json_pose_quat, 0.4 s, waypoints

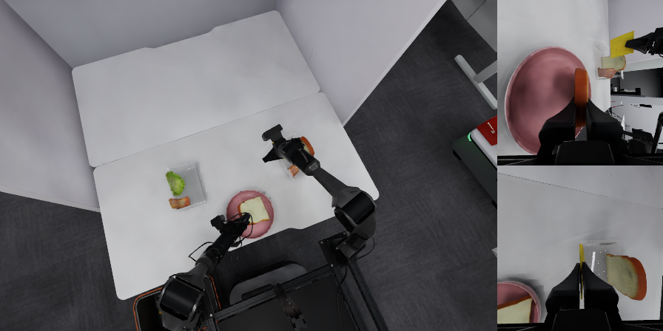R 447 -209 155, 38 -5 -92, 16 -98 12, 3. L 243 9 81, 45 -72 -53, 3 -58 81, 10. Camera 142 34 1103, 28 -11 -95, -35 -94 0
{"right": {"position": [0.447, -0.209, 0.155], "rotation": [0.042, 0.976, 0.088, 0.193], "gripper": 0.003}, "left": {"position": [0.243, 0.009, 0.081], "rotation": [0.442, 0.867, 0.116, 0.199], "gripper": 0.010}}

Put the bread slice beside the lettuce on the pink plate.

{"right": {"gripper": 0.000}, "left": {"position": [0.244, 0.009, 0.080], "rotation": [0.445, 0.865, 0.117, 0.199], "gripper": 0.076}}
